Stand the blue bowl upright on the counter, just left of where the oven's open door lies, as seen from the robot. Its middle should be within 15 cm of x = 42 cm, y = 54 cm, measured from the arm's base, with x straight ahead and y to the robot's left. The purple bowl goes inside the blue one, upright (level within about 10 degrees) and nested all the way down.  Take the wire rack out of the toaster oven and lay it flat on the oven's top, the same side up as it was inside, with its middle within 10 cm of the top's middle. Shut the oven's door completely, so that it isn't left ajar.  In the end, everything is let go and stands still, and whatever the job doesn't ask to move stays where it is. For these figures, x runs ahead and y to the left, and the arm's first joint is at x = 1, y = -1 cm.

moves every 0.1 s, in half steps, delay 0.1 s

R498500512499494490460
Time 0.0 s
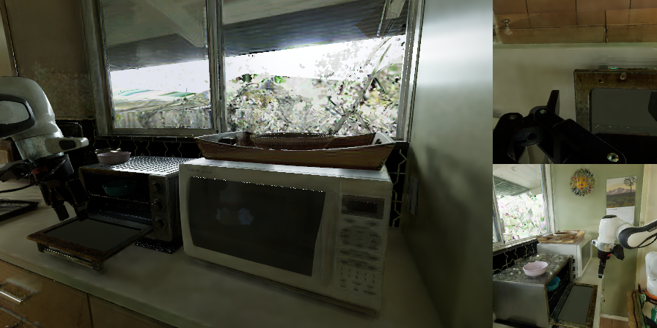C511 R390568395520598504411516543088e348482277

R494502527499486478460
R492502543497478466460
R489502556498476458463
R490502562498474454472
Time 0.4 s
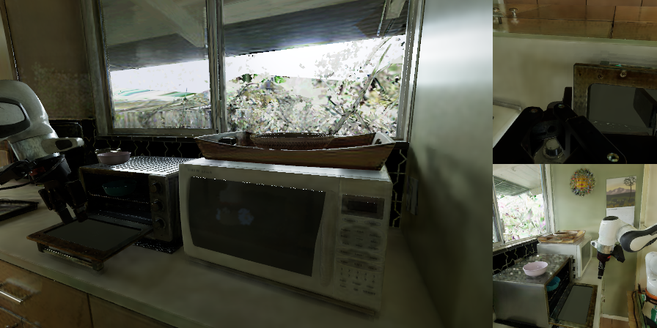C511 R389569398529596505410525536060e347482278

R491500566498474454483
R493496568498474454492
R495496569500476454500
R498494571500476454500
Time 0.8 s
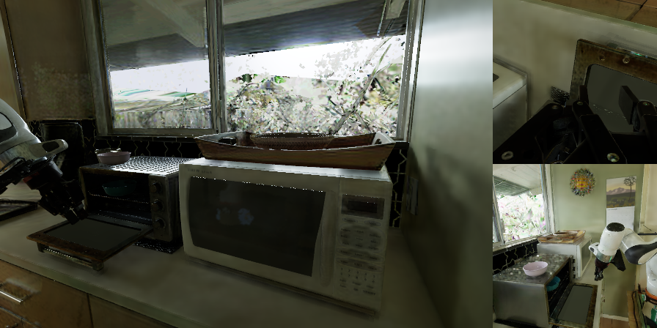C511 R387570405549586510414546523037e344480283

R496496571500476456500
R494496572498476456500
R492496574498474456500
R490496574500474456500
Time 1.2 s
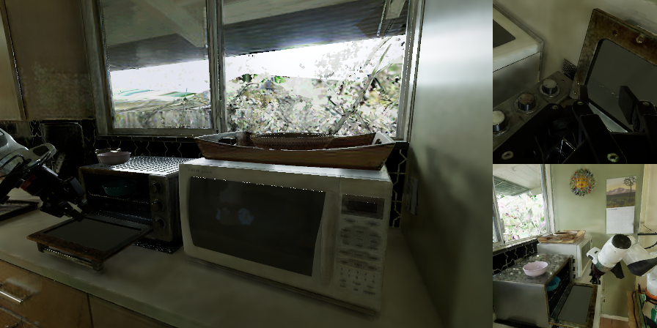C511 R385570413567573516425566511037e339479290

R490496574500474456500
R490496574500474458500
R488496574500474458500
R488496574500474458500
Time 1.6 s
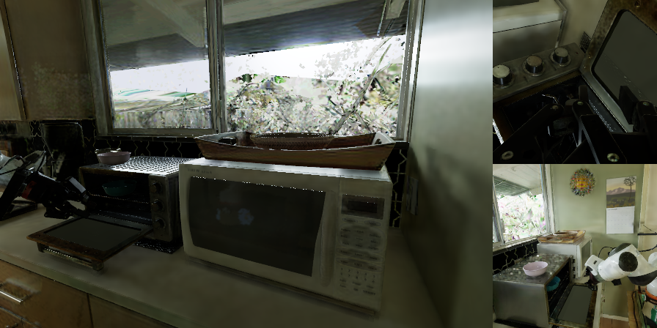C511 R384570422579556526442581500037e334480298

R486496573500472458500
R486496573500472458500
R485496571500472458500
R491494556502480469500
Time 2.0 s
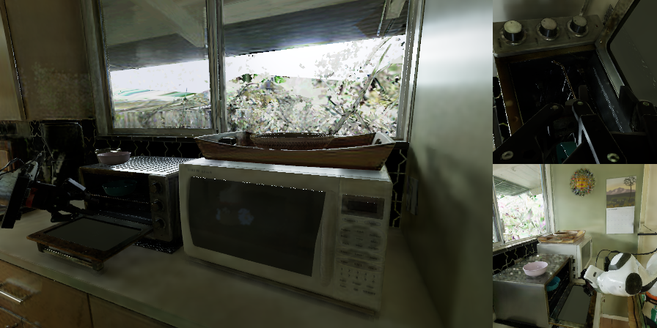C511 R381571430585539537462592491037e327482305

R493490551502482471500
R495486549504484471500
R492486547504484471500
R493488541505486477500
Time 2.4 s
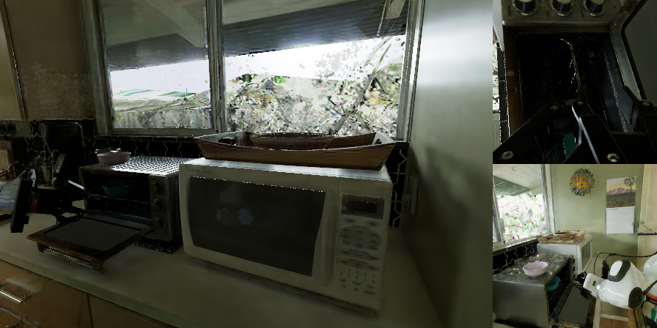C511 R380571436586528544476596487037e322485309

R495488537503488479500
R495488537504488481500
R495490537504488481500
R495490537506486481500
